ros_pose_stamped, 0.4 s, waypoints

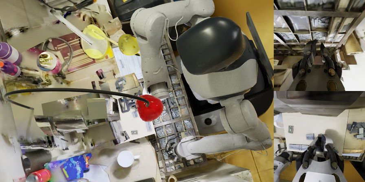R 376 31 145, 51 7 -86, -5 -99 -11, 9. L 259 314 -69, 32 1 -95, 0 100 0, 8. Camera 419 219 1805, -5 -15 -99, -95 32 0
right_pose: {position: {x: 0.3757, y: 0.0315, z: 0.1449}, orientation: {x: -0.963, y: 0.037, z: -0.261, w: 0.046}}
right_gripper: {position: 0.0093}
left_pose: {position: {x: 0.2585, y: 0.3140, z: -0.0692}, orientation: {x: -0.001, y: 0.986, z: 0.002, w: 0.164}}
left_gripper: {position: 0.0083}

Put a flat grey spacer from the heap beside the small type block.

right_pose: {position: {x: 0.3794, y: 0.0410, z: 0.1400}, orientation: {x: -0.962, y: 0.025, z: -0.267, w: 0.052}}
right_gripper: {position: 0.0063}
left_pose: {position: {x: 0.2584, y: 0.3140, z: -0.0692}, orientation: {x: -0.001, y: 0.987, z: 0.003, w: 0.163}}
left_gripper: {position: 0.0076}
